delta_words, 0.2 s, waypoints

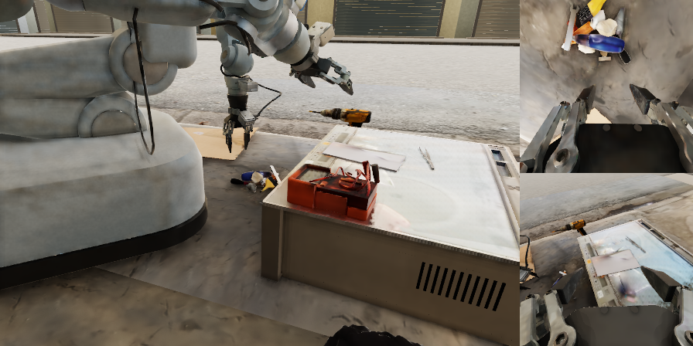R 163 141 790, 59 59 55, 67 2 -74, 101. L -76 403 1145, -2 100 0, -82 -1 -58, 61. Camera 512, 0 40 92, 100 0 0

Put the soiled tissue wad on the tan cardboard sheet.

L right 66 down 25 near 72 ccw 2 tipright 1 open 1
